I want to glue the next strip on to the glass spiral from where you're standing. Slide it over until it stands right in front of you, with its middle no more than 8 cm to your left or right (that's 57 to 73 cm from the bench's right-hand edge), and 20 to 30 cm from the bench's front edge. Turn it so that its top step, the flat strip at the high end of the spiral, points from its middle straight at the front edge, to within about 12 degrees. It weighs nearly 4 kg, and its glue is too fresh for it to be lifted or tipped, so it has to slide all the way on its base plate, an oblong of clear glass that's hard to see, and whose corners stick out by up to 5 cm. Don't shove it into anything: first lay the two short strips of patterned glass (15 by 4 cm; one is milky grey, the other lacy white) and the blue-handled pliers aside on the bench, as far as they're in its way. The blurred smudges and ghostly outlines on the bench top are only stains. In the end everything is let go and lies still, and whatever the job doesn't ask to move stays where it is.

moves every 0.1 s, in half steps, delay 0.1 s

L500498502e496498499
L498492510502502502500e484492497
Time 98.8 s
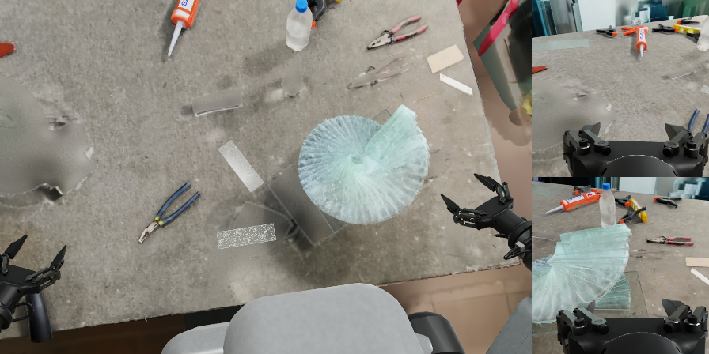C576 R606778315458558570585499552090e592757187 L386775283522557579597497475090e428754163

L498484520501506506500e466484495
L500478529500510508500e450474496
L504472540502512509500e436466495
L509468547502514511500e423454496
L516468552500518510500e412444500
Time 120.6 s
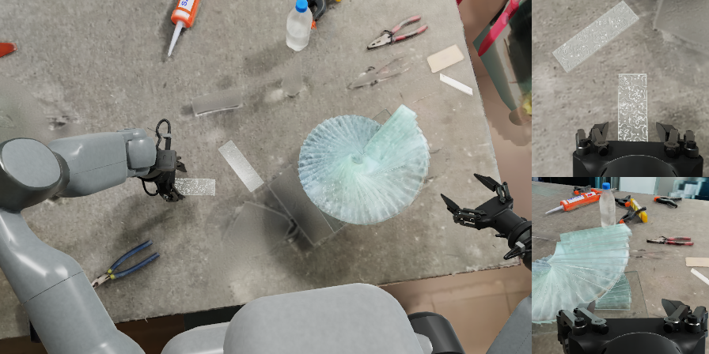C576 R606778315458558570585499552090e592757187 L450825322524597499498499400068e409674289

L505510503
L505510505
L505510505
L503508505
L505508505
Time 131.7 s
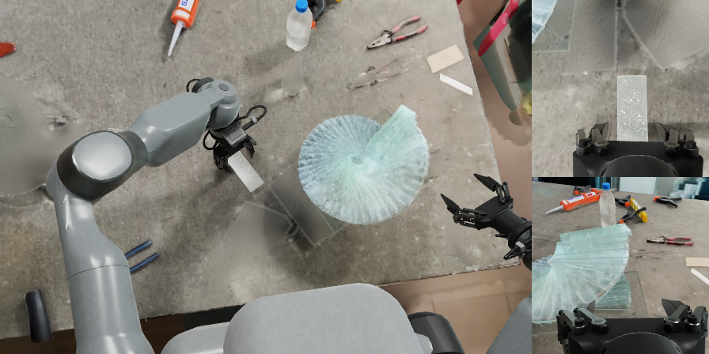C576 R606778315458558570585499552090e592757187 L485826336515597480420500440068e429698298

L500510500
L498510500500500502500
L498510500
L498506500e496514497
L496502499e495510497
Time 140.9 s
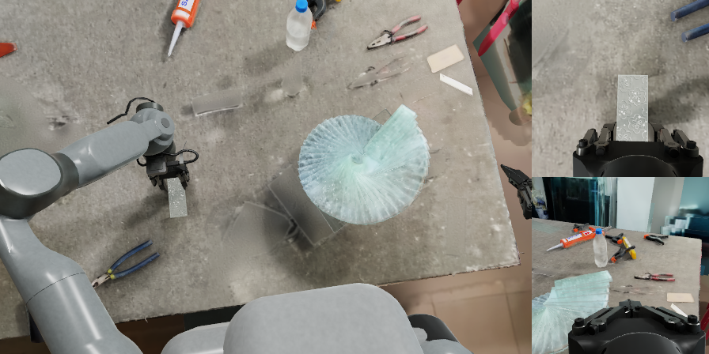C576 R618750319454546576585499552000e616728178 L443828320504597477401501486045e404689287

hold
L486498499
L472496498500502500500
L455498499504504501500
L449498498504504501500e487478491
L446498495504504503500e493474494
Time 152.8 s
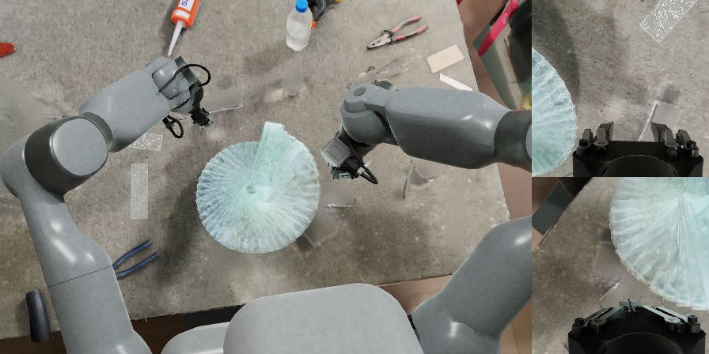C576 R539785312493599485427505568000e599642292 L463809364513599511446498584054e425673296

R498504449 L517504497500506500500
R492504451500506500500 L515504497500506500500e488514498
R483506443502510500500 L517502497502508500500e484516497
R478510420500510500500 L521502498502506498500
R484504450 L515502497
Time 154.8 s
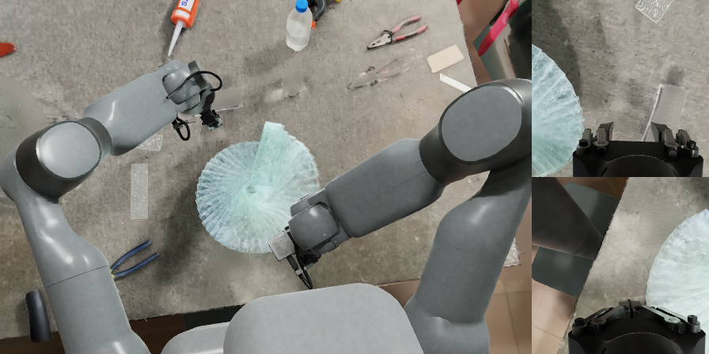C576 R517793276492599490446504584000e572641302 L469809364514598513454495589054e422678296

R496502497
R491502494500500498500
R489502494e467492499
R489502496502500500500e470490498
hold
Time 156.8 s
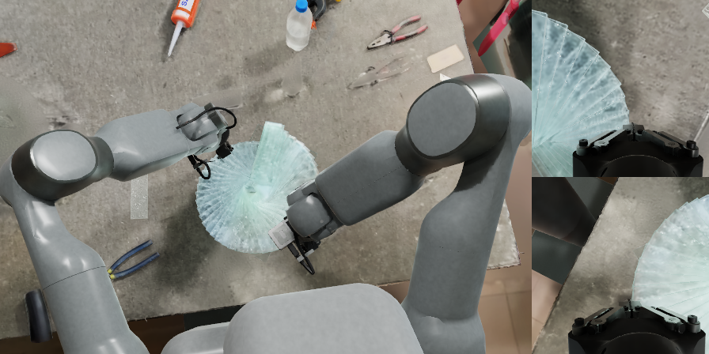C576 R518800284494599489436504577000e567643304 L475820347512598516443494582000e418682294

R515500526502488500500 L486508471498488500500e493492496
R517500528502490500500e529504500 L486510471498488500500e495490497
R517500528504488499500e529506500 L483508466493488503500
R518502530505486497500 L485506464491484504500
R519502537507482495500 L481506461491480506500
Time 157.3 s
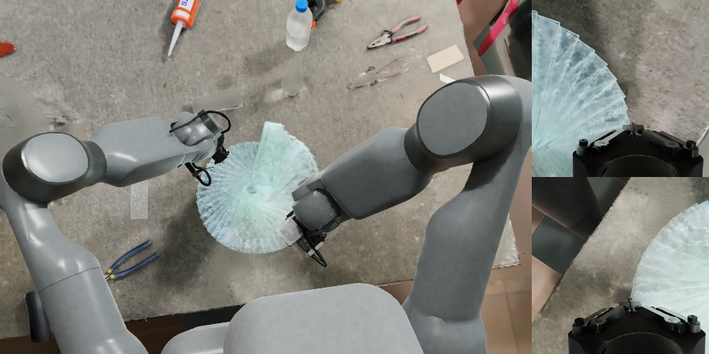C576 R522800286496599488426505567000e569643304 L471820343509598516432494573000e416681294

R522500543509482496500 L478506457491480506500
R523500546509480496500e519500498 L477508454489480506500e510486502
R521500547509480496500e525506499 L479508453489480506500e515482505
R513500546508482500500 L479508455490480508500
R511500547508482500500 L477508452488480508500
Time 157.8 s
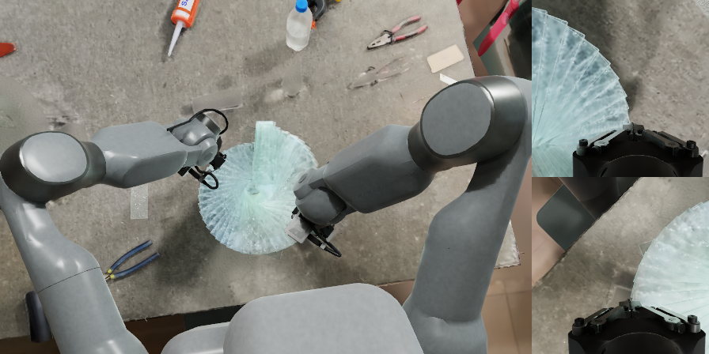C576 R527800291500600490415505552000e570642303 L466820337501599513419494559000e416679293

R514500550511482498500 L480510449487480505500
R516498552511480498500e515500499 L484508448487480503500
R514498552511478498500e521504498 L488508449489480504500e506490501
R508498551508482500500 L490508449489480502500e508488502
R504498550508480500500 L488506449489480504500
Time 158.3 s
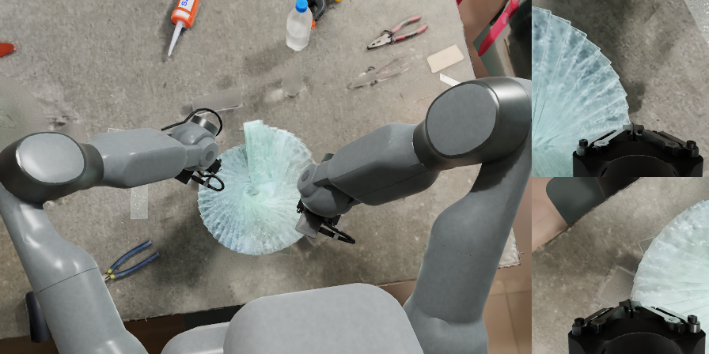C576 R531800297504600494407505536000e571641303 L462820331497600507410494543000e416678293

R505498556510480500500 L489506445487478503500
R505496556510480500500e516502499 L493508445489480502500
R502496558510480500500e522506501 L497506446490480500500
R499496555510480502500 L497506446490478500500
R493498552507478504500 L498504449490478500500
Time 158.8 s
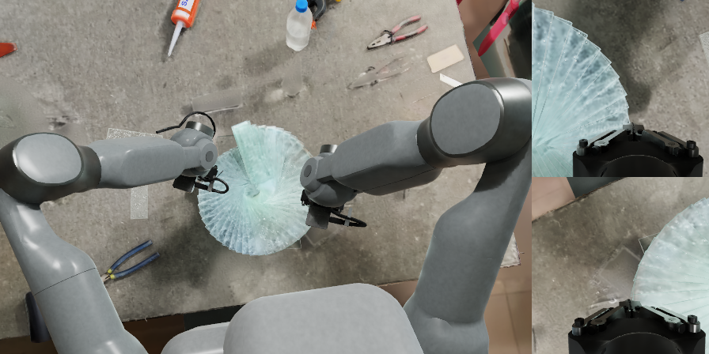C576 R533800304506600499402506516000e573641302 L459820323494600501403494524000e415677292

R495496554510478502500 L503504447490480500500
R496496558510480502500e512502500 L505504446490480498500
R493496556510480502500e518506500 L507504446490478498500
R489496555509480504500 L507504446490478498500
R485496552507478504500 L508504451492480498500
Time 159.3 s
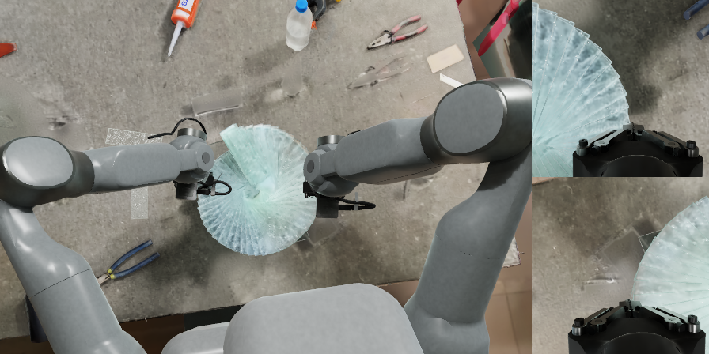C576 R534800313505600504400506494000e574642302 L457820315494600495400494502000e411678291

R485496552507478504500 L510502449492478498500
R484494556507478504500e510504500 L515502448493478496500
R483494554507478504500e514506501 L517502448493480496500
R479494551507480506500 L519502449493480496500
R476496548507478506500 L518502451495478497500
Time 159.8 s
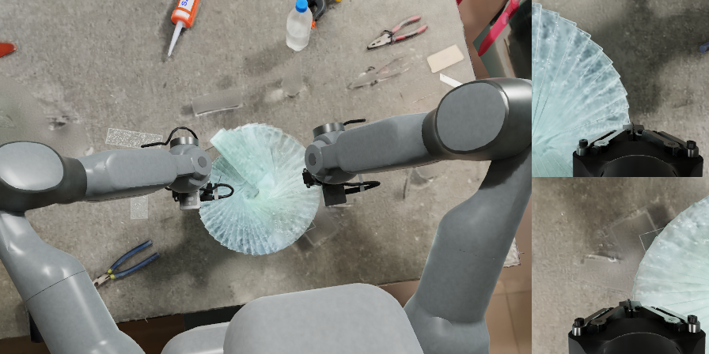C576 R534800321504600507403506475000e574642303 L458820308495600492402494483000e408678289

R474496548507478506500 L520502451495478497500
R474496546505478505500 L524502452495480497500
R473496543505478505500e509510504 L526500454495480495500
R471496543505478505500e511512506 L528500455495478495500
R467496540505478507500 L528500455495478495500
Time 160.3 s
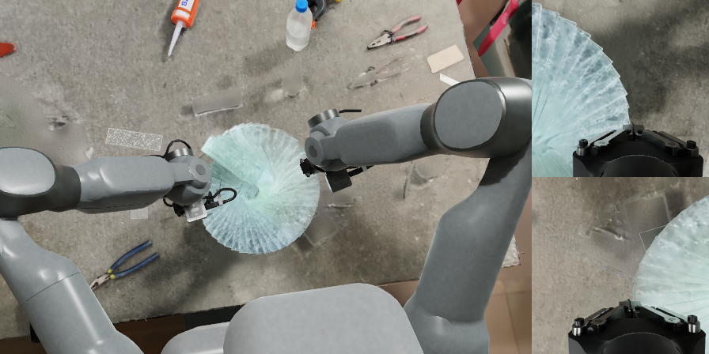C576 R531800330501599510411506454000e574644303 L460820300498600490408494461000e405681287

R463494539505476507500 L529500457496480497500
R462494537503478507500 L529500459496480497500
R460494537503478507500 L530498461497480495500
R456496534503476507500 L532498464499478496500
R457496532503476507500e502516509 L532498466498478498500
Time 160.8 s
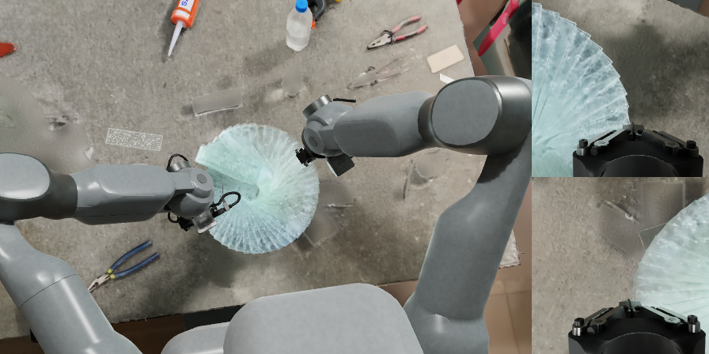C576 R527800337498599511421505439000e574645305 L463820294500600490417494444000e403683286

R455496532503476507500e504518509 L534498466499480496500
R452496527503478507500 L535498470499480496500
R450496524503478507500 L534498472500480498500
R450496522501476506500 L536496475500480498500
R451496519501478506500 L535496477500482498500
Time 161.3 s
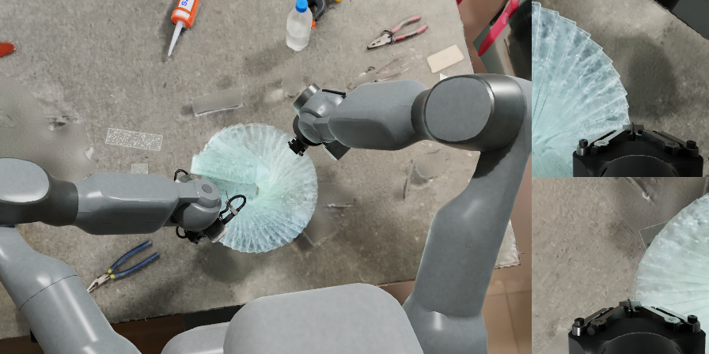C576 R521800344494599512436506424000e572648306 L468820288500600491431494428000e402687285

R452496515501480506500 L534496483501484496500
R472500508499488506500 L519498486501492496500e509496506
R491502506499496506500 L507500487e507488506
R504486509 L491482484
R513468515 L482466478
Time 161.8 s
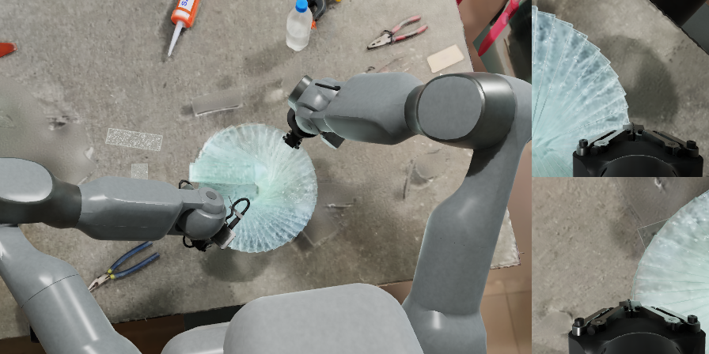C576 R518800347490599511443504418000e572648306 L471819284503600492436496423000e401686285

R518444522 L478444479
R519430524 L480432479
R509452518 L490456488e494454491
R504482509e498486491 L497484493e506476501
L496500497
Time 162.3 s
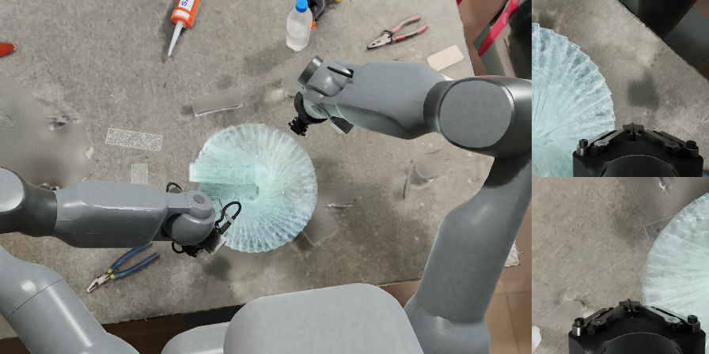C576 R520789351490599512442504418000e575642302 L467808281503600492436496423000e397678281

hold
hold
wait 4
R514502491498512502500 L492480500
R531504480495524503500 L484460501
R543506468493532503500 L477442503502500498500
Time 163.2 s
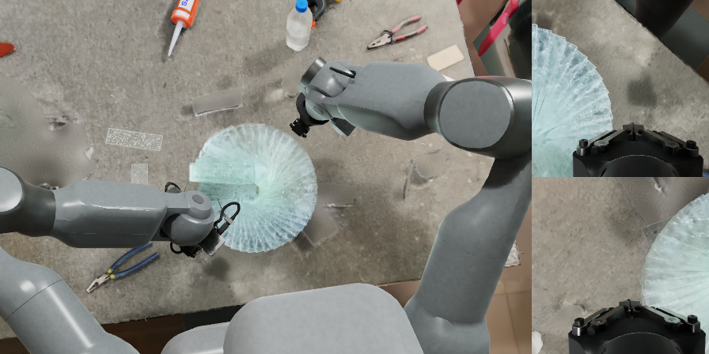C576 R524789348490599511433501425000e576641301 L465803281503600492436496423000e396673278

R546506463491536504500e524484482 L475434501
R529502477495522503500e504484489 L484458501e491452476
R531502478496520501500 L485458503502500498500e493450474
R532504466493528503500 L475444503
R526506471495522503500 L481456504
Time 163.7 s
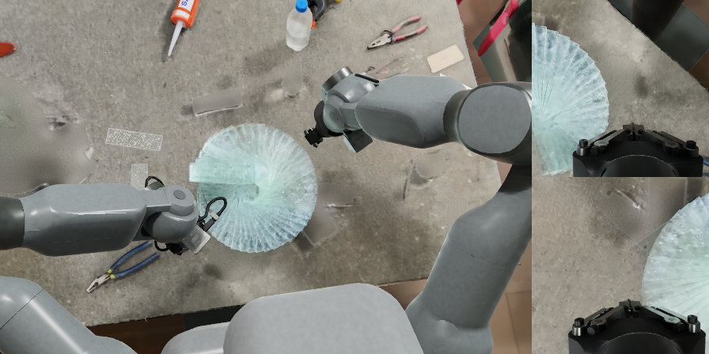C576 R531790340489599508419496442000e581639299 L460791282504600493436497423000e391663271

R525506468495522503500 L483458511504502499500
R526506461493530503500 L476448516
R523504468493522503500 L482460519
R517504465495522503500 L484464527
R519506457493530503500 L478456536502498498500
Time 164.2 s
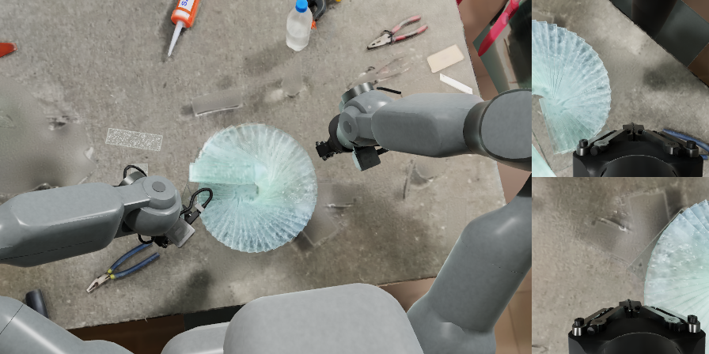C576 R536792333488599506409491461000e586638296 L456781284505600493435498424000e387655261

R516506460494520501500 L484466540
R514506464496522501500 L487472544e501482486
R514506454493532503500 L485470552502500498500
R510506459493522503500 L484476548
R508506461493520503500 L488482549
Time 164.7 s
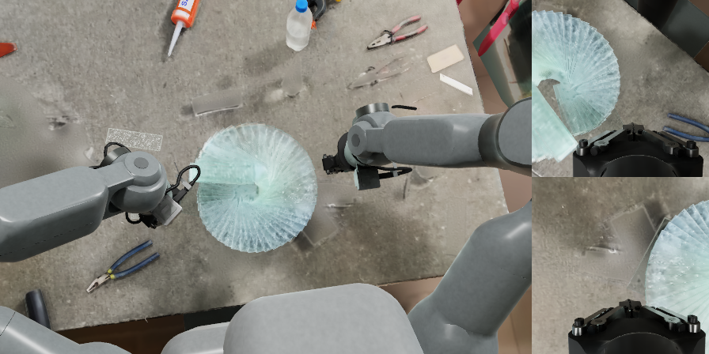C576 R539793322488599503402488482000e591638294 L452774295506600497435501424000e386651257

R506508452493530503500 L488478561502500498500
R506508458494522501500 L489482553
R501506457494520501500 L490484551
R497508453493530503500 L490482559502500498500
R497506456493520503500 L491486551
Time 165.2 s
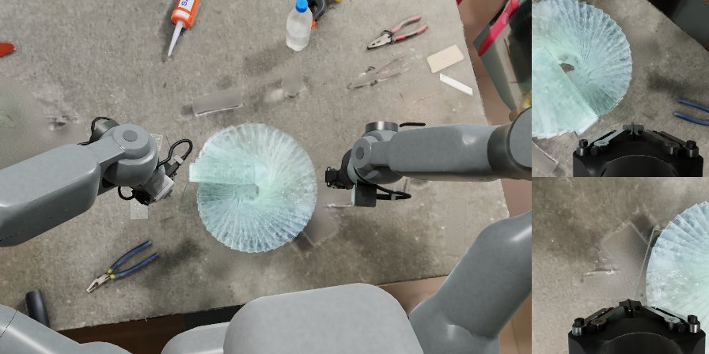C576 R540795312486599502401486507000e594639293 L450769308507600498435503424000e388650259

R497508456494520501500 L496490550e515492517
R492510451494530501500 L500488561502500498500
R491508455493520503500 L496490550
R485508456491520502500 L502496549
R481510453491532502500 L512498562502500498500
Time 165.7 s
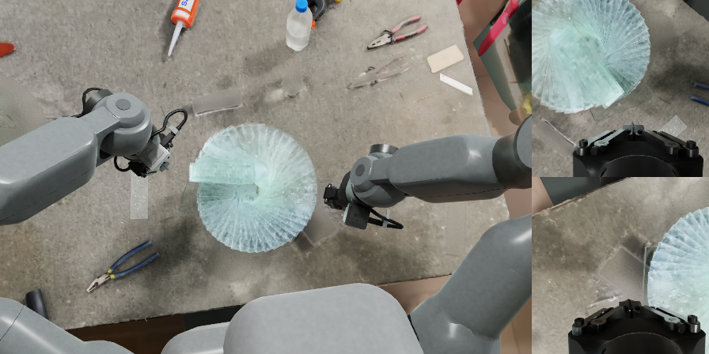C576 R539797303486599500405487528000e597641293 L449767320508600499435505424000e391650263

R482508460493520503500 L508496551
R480510459494520501500 L512500549
R472510456492530500500 L522506560502500498500
R476508456491518502500 L517504546
R473508462493520503500 L519506545503500496500
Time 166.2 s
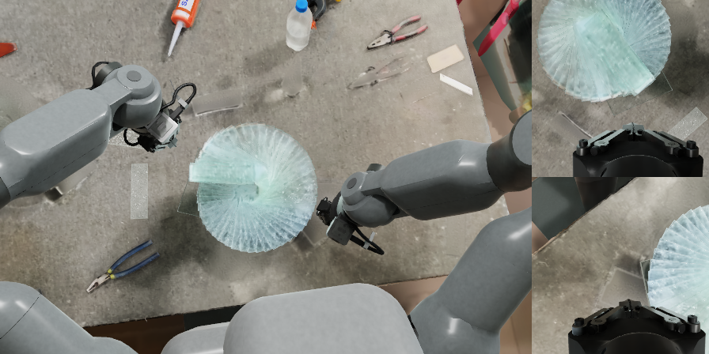C576 R534799292485599497415489551000e597648297 L454767334509600502435507424000e398652272

R467512461494530501500 L530512555503500496500
R471508461493518503500 L524510544
R467510463491520502500 L526510542502500498500
R461512463491530502500 L534514552505500497500
R468508469493518503500 L529512539
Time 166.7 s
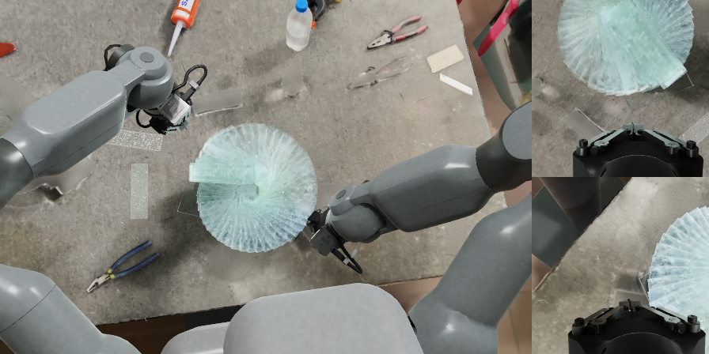C576 R527802285484599496428491569000e596654301 L460770344511599505435510425000e404654278

R466510468494520501500e470522525 L527514538e533510527
R457512469492530500500e457528532 L537518548502500498500e544514536
R467510473494518501500 L527514536
R464510476494518501500 L529520528502500498500
R456512477492526500500e457528528 L543524531
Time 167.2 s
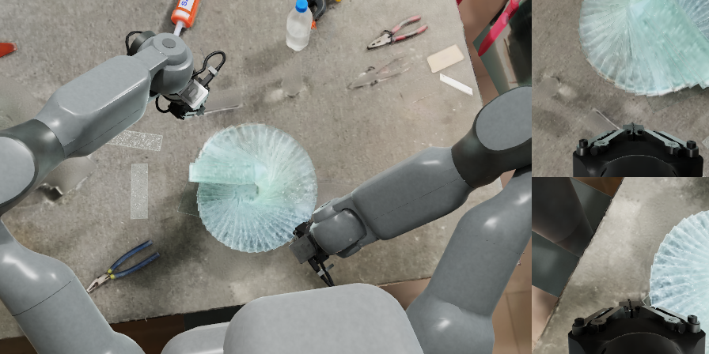C576 R520804279484598494443495582000e591662307 L467774353512599507435513425000e412658285

R461510480494520501500e446510524 L538522522502500498500
R468510487496516499500 L529518516
R466510489496518499500 L528520512
R464510488494516501500e452506517 L533520507500500498500
R471508490496512501500e442486513 L525516505e500526508
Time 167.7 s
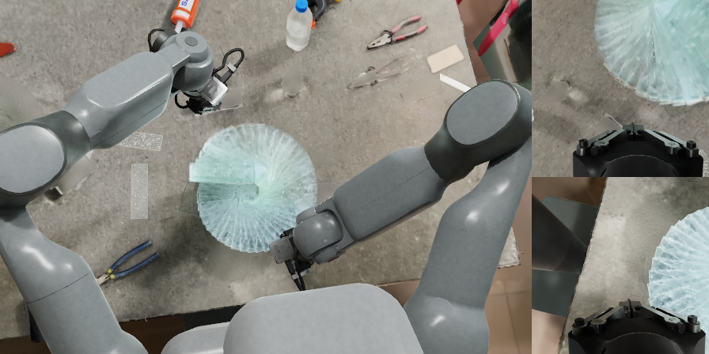C576 R510806275482598491461501592000e582666311 L477779357512599508435514425000e418662290

R484506501500508498500 L520512504e497526505
R486506497498508498500 L518512502500500498500
R484504499498508500500e454480503 L512508502
R484502499498506502500e443468500 L512506502
R493504505500502498500 L510506502
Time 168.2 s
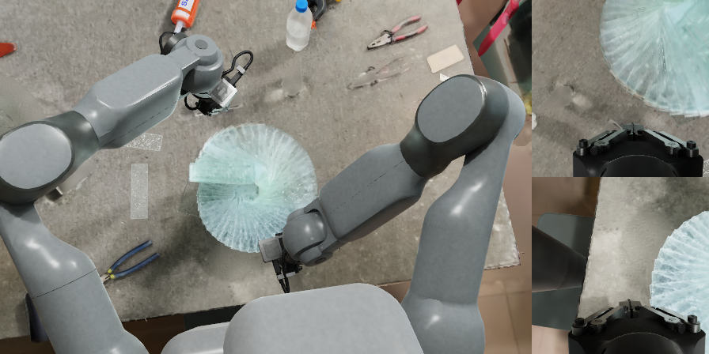C576 R507807274482598491468503595000e572664313 L480781357513599508435514425000e419666292

R493504505500504498500 L510508502e493518503
R490504500500506500500e469488500 L510508502e491522502
R488502498e467486499 L510506500
R497502504 L506502501
R497500504
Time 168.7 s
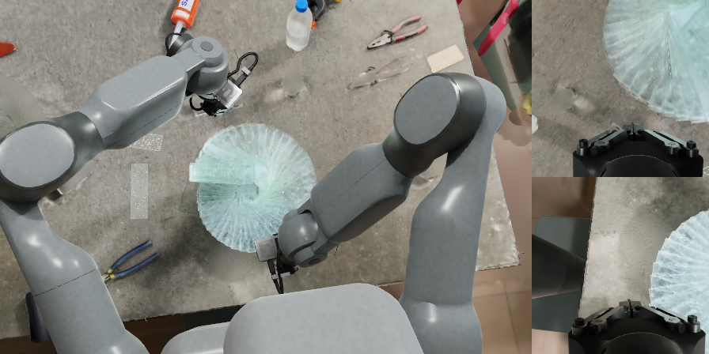C576 R506808274482598491470503595000e566661313 L482782357513599508435515426000e418669293

hold
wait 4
R498518510 L500518492500498498500
R499536516500498500500 L500536482
R503538517 L502538472500498500500
R503530515498498500500 L502532470
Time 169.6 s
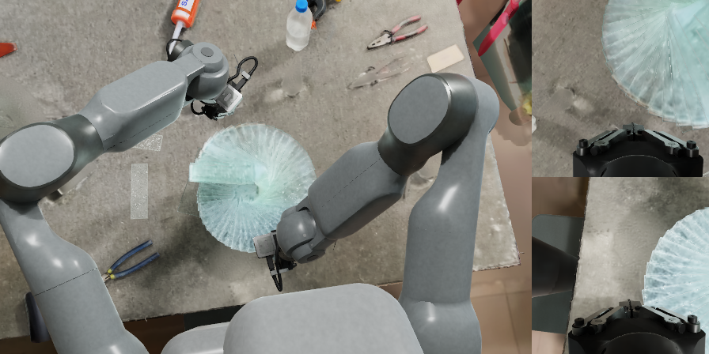C576 R505813277482598491470503595000e564663314 L482787355513599509436516424000e417671292

R499518522 L506520471500498500500
R499510526500498498500 L506514469e485514495
R506504522500492498500 L497508475498494500500e479512494
R517502516500488500500 L488508477496490499500
R525502519502488500500 L481510476496490499500
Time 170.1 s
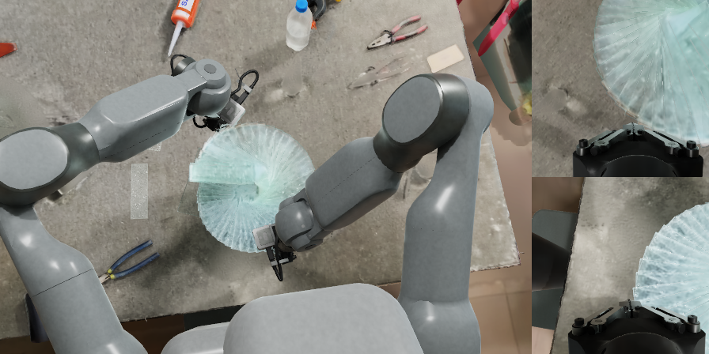C576 R506815280483598488463504593000e564663314 L481789351513599512442517421000e414673291

R527502520502490498500 L479510473496490499500
R527502520503488496500e513492497 L481508476496486501500
R530502521506484493500e507492497 L482504478498484502500
R539504526506482491500 L481504476498482502500
R543504531506480489500 L475506470495478503500
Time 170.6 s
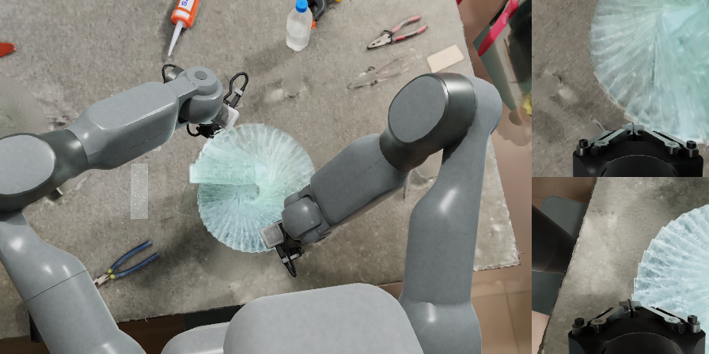C576 R511814282486598487449504586000e564660313 L476790348510599513454516413000e410673289

R544504536508480489500 L476506468493478503500
R541504537508478489500e499488496 L476506467493480503500
R541504539508478489500e505492497 L477506465495480503500
R537504540510480492500 L477506463495478503500
R534502542510480492500 L479506461494478501500
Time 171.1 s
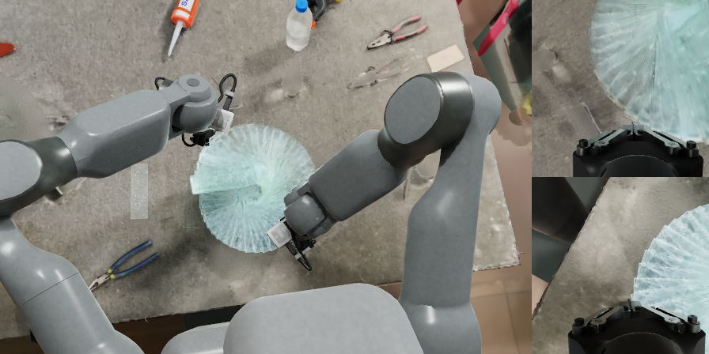C576 R518815285493599488434504575000e562657312 L471790344506599514471515405000e406672287

R536502544510480492500 L482508460494480501500e493484493
R533500546510480492500e511496498 L482508460494480501500e499478494
R533502550510480492500e520500500 L478508457493480503500
R525502548509480496500 L480508457493478503500
R521500547509480496500 L483508456493478503500
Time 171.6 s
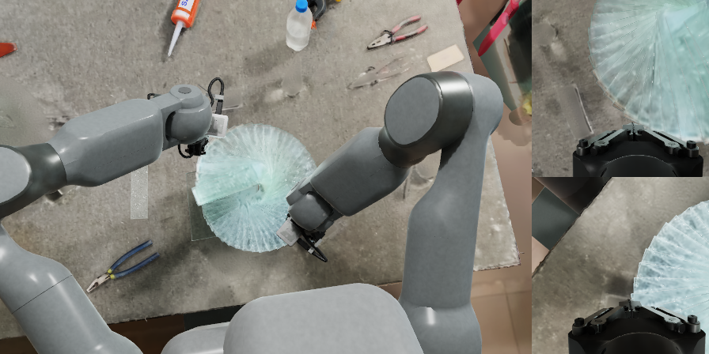C576 R524815291500600492420505560000e562655311 L466789339503599513491513401000e405668285

R524500552511480496500e511496498 L487508452494478501500e511466498
R524500554511478496500e520502500 L488510451492480500500e528440502
R518500553511480496500 L484508450491480502500
R514500552511480498500 L484508450493480503500
R513498556511478498500e519500498 L484508448493480503500e529452498
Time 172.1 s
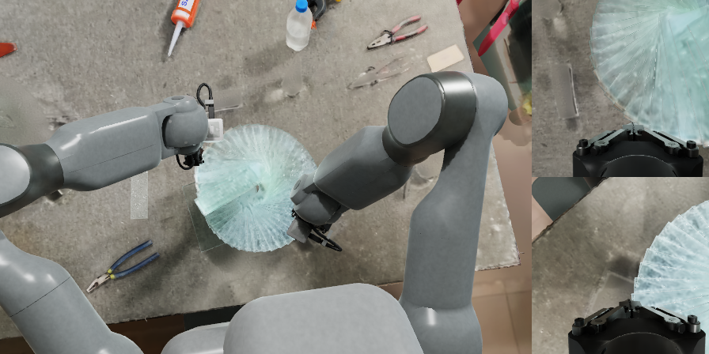C576 R530815298505600497409506540000e563654310 L463789332500599512513512402000e408659283

R512496560513478498500e529504500 L487508446492480500500
R507498557510482500500 L488508449494478501500
R503498554510480500500 L490506449494478501500e525464497
R504498558510478500500e515500499 L491506443492480500500e525466497
R502496560510478500500e525504499 L493506443492478500500
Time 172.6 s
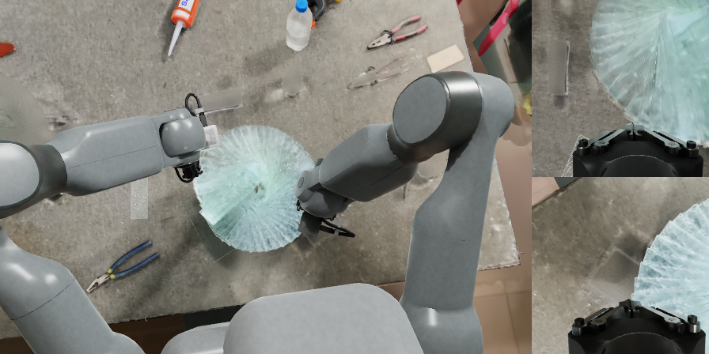C576 R533815305506600502403506523000e565654310 L460789325498599510531510406000e412651283

R499496557510480502500 L497506446494478501500
R495496552510478502500 L499506447494478499500e515478497
R495496554510478502500 L501506443494478499500e523472497
R492496558510478502500e520504500 L501506443494478499500
R490494559510478502500e529508500 L503504444494478499500
